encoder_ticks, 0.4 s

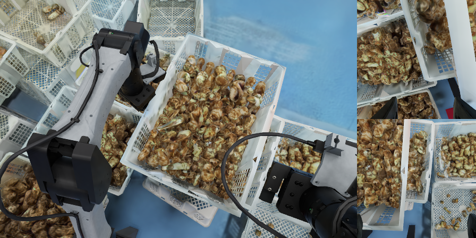R joints -12 77 98 -84 -5 -10, 272 -191 687, 47 0 -88, -1 -100 0, 98. L joints 7 119 110 -82 -1 29, 392 207 510, -2 2 -100, -36 -93 -1, 51. Camera 160 3 1119, 34 11 -93, 33 -94 1
1910,2920,3159,1093,1986,1932,98,2132,3404,3305,1113,2034,2378,51

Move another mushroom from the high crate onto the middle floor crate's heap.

1910,2920,3159,1093,1986,1932,98,2041,3367,3322,1094,2047,2444,52
